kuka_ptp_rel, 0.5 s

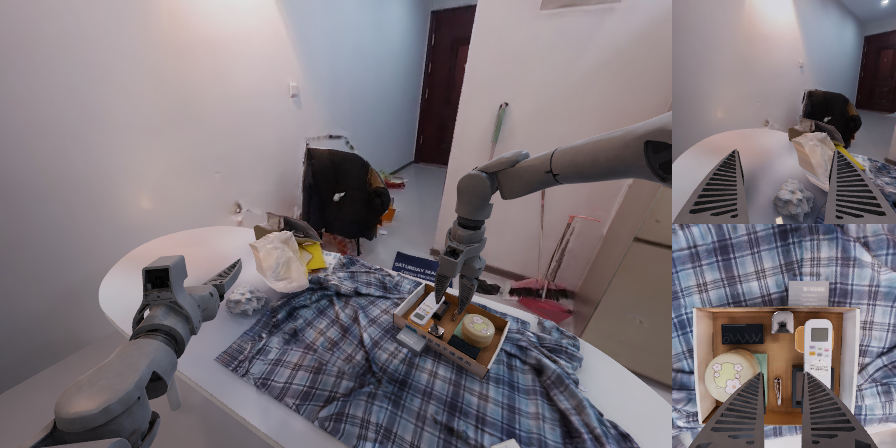R joints 38 -40 -136 -71 13 25 61, 423 -282 79, 0 0 -100, 68 73 0, 50. L joints 106 -3 -6 -159 -2 44 3, 360 300 256, 97 15 -17, 15 -99 0, 119. Base. Camera -124 25 605, 89 0 -46, -1 -100 -1

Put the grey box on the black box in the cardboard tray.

R: PTP_REL {A1 4.99, A2 2.30, A3 -0.36, A4 -23.47, A5 3.61, A6 -22.98, A7 -2.25}
R: GRIP(82.9)
